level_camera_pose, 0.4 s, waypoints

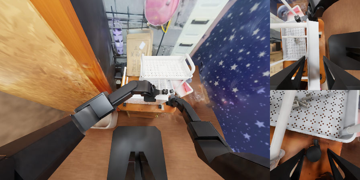R 331 703 296, -11 84 53, 97 -2 23, 63. L 126 485 226, 44 89 13, -9 18 -98, 51. Base. Camera 721, 0 87 50, 100 0 0
R583676324489584553597498523063 L531621306544589513491518402051 B500500500

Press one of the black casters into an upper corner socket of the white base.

R583675325495584555599498512057 L533624307544589513492518402052
